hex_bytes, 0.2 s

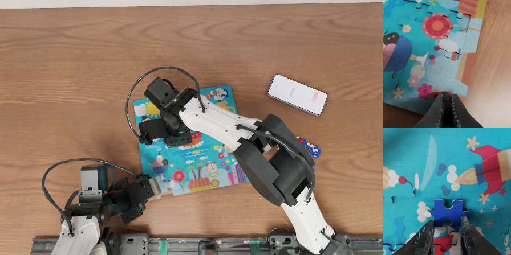R -72 865 275, -21 98 1, -24 -6 97, 24. L -127 869 110, 59 75 28, 43 -1 -90, 0. Camera 890, -1 95 33, 100 2 0

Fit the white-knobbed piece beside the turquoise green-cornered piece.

7FB8027FD800800800C8F7FD8007FD800800801FFF
